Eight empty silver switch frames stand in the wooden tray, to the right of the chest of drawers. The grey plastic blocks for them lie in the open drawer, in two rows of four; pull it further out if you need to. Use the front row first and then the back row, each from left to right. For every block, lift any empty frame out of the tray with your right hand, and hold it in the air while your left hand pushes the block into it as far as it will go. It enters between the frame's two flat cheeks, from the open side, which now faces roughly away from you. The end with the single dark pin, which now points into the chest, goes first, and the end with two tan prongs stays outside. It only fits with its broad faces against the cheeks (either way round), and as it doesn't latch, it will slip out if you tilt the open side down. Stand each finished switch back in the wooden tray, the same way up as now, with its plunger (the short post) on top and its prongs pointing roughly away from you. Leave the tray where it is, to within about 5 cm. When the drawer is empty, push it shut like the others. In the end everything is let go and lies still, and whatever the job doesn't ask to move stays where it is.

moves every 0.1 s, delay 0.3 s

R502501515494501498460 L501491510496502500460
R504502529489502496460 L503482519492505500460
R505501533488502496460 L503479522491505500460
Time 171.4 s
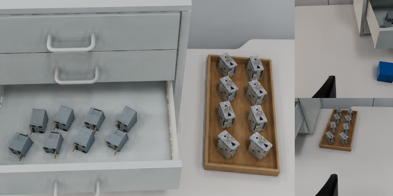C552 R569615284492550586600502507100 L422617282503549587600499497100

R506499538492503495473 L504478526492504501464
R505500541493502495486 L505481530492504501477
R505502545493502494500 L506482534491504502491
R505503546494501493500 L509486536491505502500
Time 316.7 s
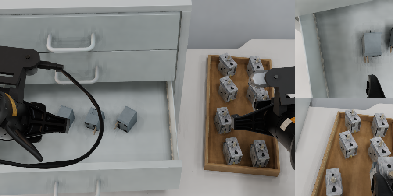C552 R552661374494561579600499508022 L454645352506589546599501485032

L500506505
L500505504
L501504503
L501504503
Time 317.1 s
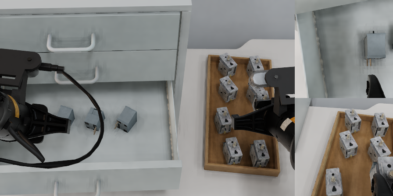C552 R552661374494561579600499508022 L454647353506589545599500486032

L501504503
L501504503
L501504503
L501504503
L501504503
L501504503
L500502502
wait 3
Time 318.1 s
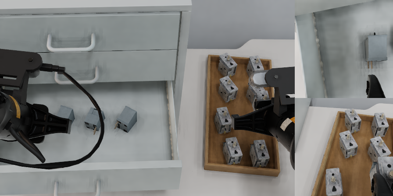C552 R552661374494561579600499508022 L454648354506589546599501486032

R499513503497500499490
R499527506493501499490
R499535506491501499490
R500537503490501499490
R501530501492500499490
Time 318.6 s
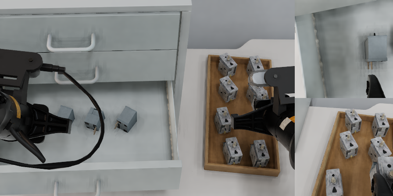C552 R551663374494561579600499508022 L454648354506589546599501486032

R501523501495500499490
R501517501
R500515500
R500510500
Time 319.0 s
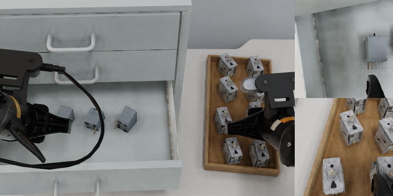C552 R551672376495568573600499508022 L454648354506589546599501486032

R500505501
hold
hold
R501500501501500500520
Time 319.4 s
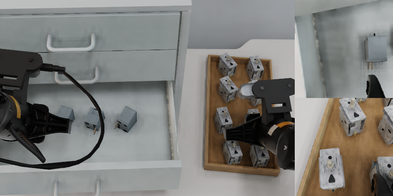C552 R551678375495571571600499508022 L454648354506589546599501486032

R501500501501500500520
R501501501501500500516
R500501500
hold
R501502499
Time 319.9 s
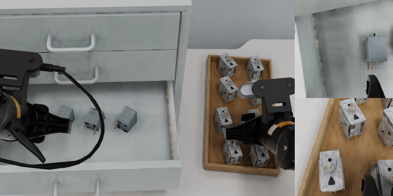C552 R551677376495570571600499508041 L454648354506589546599501486032

R500503499
R500502499
R500502499
R500488493502500500500
R500474487504499500500
R496474495500496500500
R491481507496493499500
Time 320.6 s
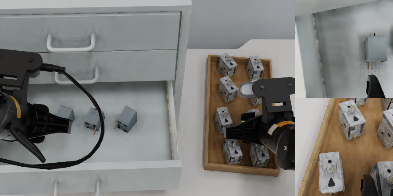C552 R551677376495569572600499508041 L454648354506589546599501486032

R486495518490489497500
R486502522487488496500
R490507518488489496500
R492510512487489496500
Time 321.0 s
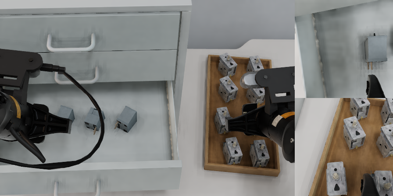C552 R550669377492569572599499512041 L454648354506589546599501486032

R493509509488489497500
R494507508489489497500
R494506506491491498500
R496506502493495499500
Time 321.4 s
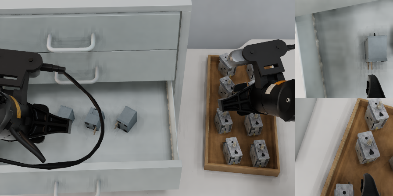C552 R546669385486576563597498524041 L454648354506589546599501486032

R497505501493495499500
R497504501493494499500
R498503502492492498500
R498502502492491498500
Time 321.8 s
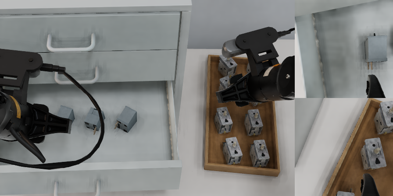C552 R545669389482581556595499532041 L454648354506589546599501486032

R498503502492491498500
R498504499494493499500
R498505496495496499500
R499505495497498500500
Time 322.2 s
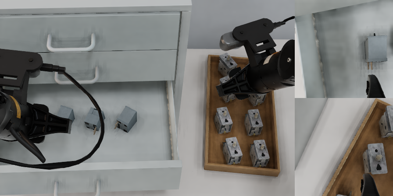C552 R544668391479584550592500539041 L454648354506589546599501486032

R499505496
R499504496
R499505496
R499505496
